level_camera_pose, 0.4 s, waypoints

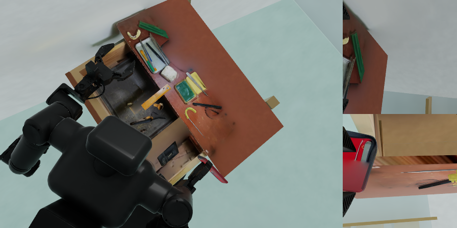R 147 1334 -105, 66 34 67, 31 -94 17, 61. L -192 1242 371, 61 28 74, 77 1 -64, 108. Camera 1539, 0 100 8, 100 0 0
R537834224566534567531406517061 L452810343561528574577501436108

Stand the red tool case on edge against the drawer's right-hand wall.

R535835212557507582504400506034
